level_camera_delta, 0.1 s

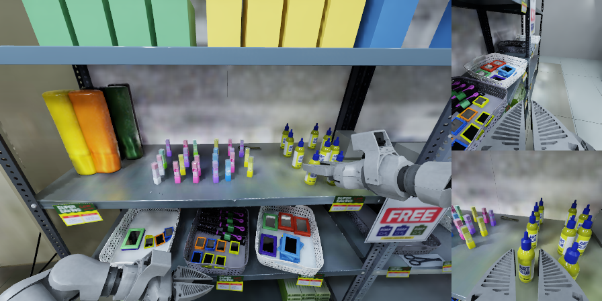R 278 298 487, -26 42 87, 96 0 29, 47. L -50 585 298, 84 50 23, 26 0 -97, 11. Base. Camera 749, 0 45 89, 100 0 0

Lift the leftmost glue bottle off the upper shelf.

R500500500500500500476 L500500500500500500539 B500500500
